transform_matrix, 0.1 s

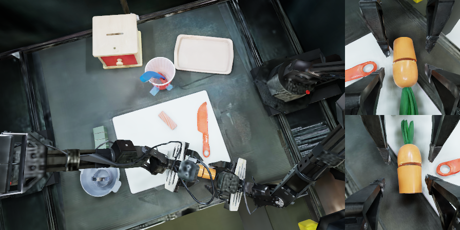R -221 -109 33, 36 61 -70, 86 -52 -1, 60. L -192 -78 33, -44 -69 -57, -85 53 1, 61. Camera -120 -8 723, 19 -6 -98, -29 -96 0
right matrix: 0.368 0.857 0.361 -0.221 0.597 -0.516 0.614 -0.109 0.712 -0.010 -0.702 0.033; gripper: 0.060
left matrix: -0.299 -0.846 -0.442 -0.192 -0.486 0.533 -0.693 -0.078 0.821 0.007 -0.570 0.033; gripper: 0.061

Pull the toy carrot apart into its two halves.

right matrix: 0.362 0.853 0.376 -0.216 0.605 -0.522 0.601 -0.111 0.709 0.010 -0.705 0.027; gripper: 0.021
left matrix: -0.304 -0.846 -0.438 -0.191 -0.493 0.533 -0.688 -0.077 0.815 0.007 -0.579 0.028; gripper: 0.020
